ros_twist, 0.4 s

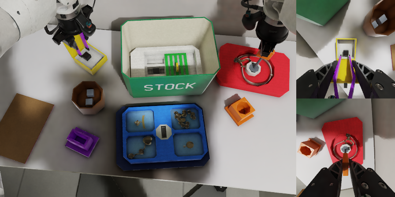R 555 -296 117, -5 -15 -99, 96 -30 0, 13. L 564 272 91, 2 2 -100, -86 51 0, 42. Camera 88 12 787, 39 4 -92, 9 -100 0

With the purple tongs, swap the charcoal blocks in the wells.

right_twist: {linear: {x: 0.000, y: 0.000, z: 0.000}, angular: {x: 0.00, y: 0.00, z: 0.00}}
right_gripper: {position: 0.000}
left_twist: {linear: {x: -0.001, y: -0.001, z: -0.014}, angular: {x: 0.01, y: -0.01, z: 0.01}}
left_gripper: {position: 0.034}
